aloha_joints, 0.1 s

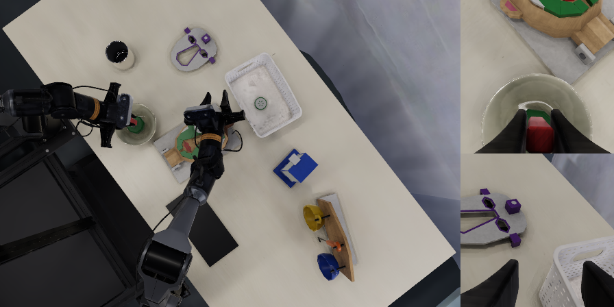R joints 34 119 -72 -43 -21 15, 442 50 147, 60 66 -45, 80 -52 30, 40. L joints -25 69 -38 -14 39 23, 217 136 158, 34 -32 -88, -70 -72 -1, 13. Camera 348 -131 1175, 3 3 -100, 80 -60 0
[-0.442, 1.208, -0.671, -0.239, 0.682, 0.407, 0.14, 0.598, 2.073, -1.250, -0.743, -0.370, 0.270, 0.40]

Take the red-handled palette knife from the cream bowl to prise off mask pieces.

[-0.348, 1.235, -0.698, -0.437, 0.759, 0.837, 0.00, 0.612, 2.038, -1.153, -0.870, -0.505, 0.342, 0.40]
